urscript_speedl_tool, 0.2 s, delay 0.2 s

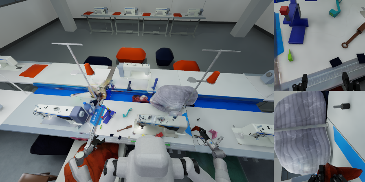R 650 1089 387, -15 25 96, 2 97 -25, 10. L -367 1089 294, 31 58 75, 93 -1 -37, 70. Camera 1210, 0 77 64, 100 1 0

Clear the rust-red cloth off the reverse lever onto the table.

speedl(in_tool([0.019, -0.016, 0.058, -0.10, 0.15, 0.01]), a=5) # right
rq_move(255) # right
speedl(in_tool([0.000, 0.000, 0.000, 0.00, 0.00, 0.00]), a=5) # left
rq_move(0) # left
